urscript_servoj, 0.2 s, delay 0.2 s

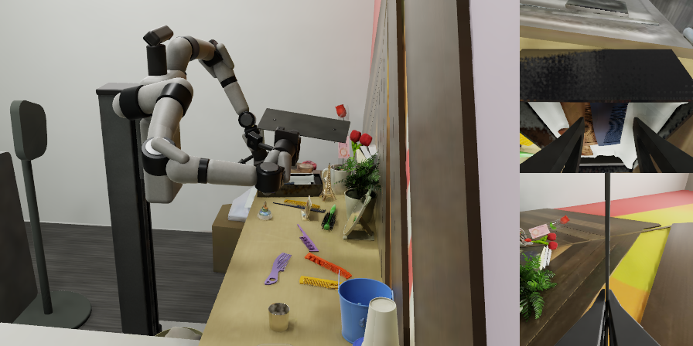R joints -14 64 -8 -98 -16 -76 4, 428 -197 396, 22 95 22, 8 -24 97, 2. L joints -67 70 -109 -97 -76 -7 -17, 308 345 51, 34 4 -94, -11 99 0, 44. Camera 497 -1751 841, -10 93 -34, 99 11 0
servoj([-0.2443, 1.1222, -0.1336, -1.7066, -0.2738, -1.3278, 0.0709]) # right
rq_move(248) # right
servoj([-1.1739, 1.2178, -1.9075, -1.6875, -1.3274, -0.1217, -0.2980]) # left
rq_move(129) # left

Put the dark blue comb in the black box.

rq_move(255) # right
servoj([-1.2454, 1.2577, -1.9154, -1.7341, -1.3232, -0.1782, -0.3044]) # left
rq_move(125) # left
